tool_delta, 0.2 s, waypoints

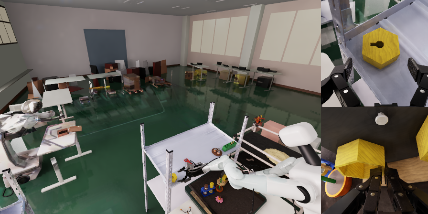R 688 1356 1154, -77 55 33, 62 50 60, 4. L 147 1085 946, -82 56 15, 8 -14 99, 84. Camera 1421, 0 42 91, 100 0 0

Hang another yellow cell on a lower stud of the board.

R500501500500499501514 L500500505500500500501
